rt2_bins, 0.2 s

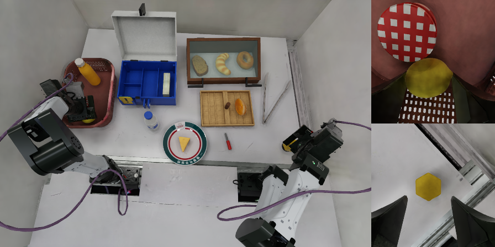R 149 -435 107, 51 -50 -70, -70 -72 0, 66. L 253 473 34, 36 8 -93, 20 -98 0, 60. Camera -26 25 839, 31 0 -95, 5 -100 2

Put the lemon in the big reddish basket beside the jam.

0 128 128 128 128 128 128 60 130 128 129 128 126 128 34
